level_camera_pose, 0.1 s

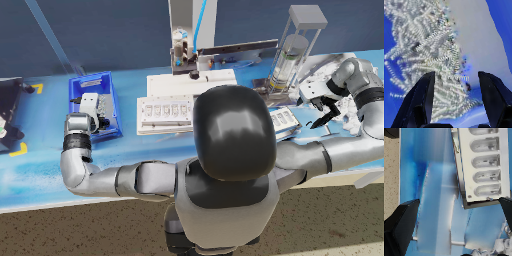R 335 586 420, -30 95 -8, -22 1 97, 81. L -307 695 464, 5 82 57, 100 -1 -7, 42. Camera 740, 0 84 54, 100 0 0
R584646355470595492478501597081 L423674366505582557600499493042

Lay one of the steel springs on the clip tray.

R584647355470595492478501597081 L423674366504583556600499493037
